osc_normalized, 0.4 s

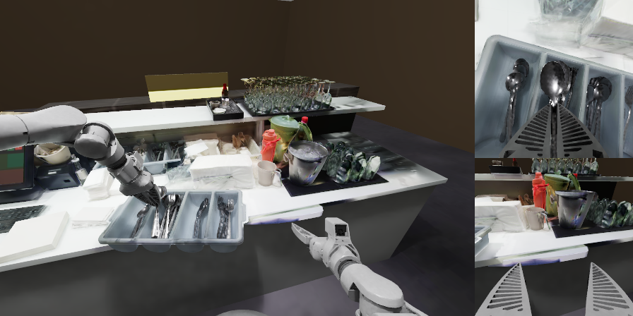R 363 -241 104, 90 0 -43, 0 -100 0, 119. L 445 340 143, 29 -18 -94, 17 -96 23, 7. Base. Camera -116 23 662, 87 0 -50, 0 -100 0

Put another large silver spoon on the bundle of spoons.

[0.000, 0.000, 0.000, 0.000, 0.000, 0.000, -0.98, -0.008, -0.014, 0.014, -0.014, -0.001, -0.010, 0.93, 0.000, 0.000, 0.000]
